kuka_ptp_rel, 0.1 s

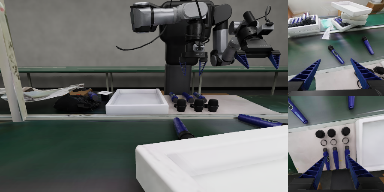R joints -80 -31 67 -110 -70 94 9, 295 -8 170, 14 0 -99, -8 -100 -1, 70. L joints -8 8 8 -137 14 84 91, 438 228 219, 79 -10 -60, -12 -99 1, 103. Camera 1073 -229 262, -97 -3 -26, -3 100 0

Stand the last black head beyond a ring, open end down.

R: PTP_REL {A1 0.22, A2 -0.25, A3 -0.08, A4 -0.21, A5 0.08, A6 -0.16, A7 0.30}
R: GRIP(69.6)
L: GRIP(103.4)
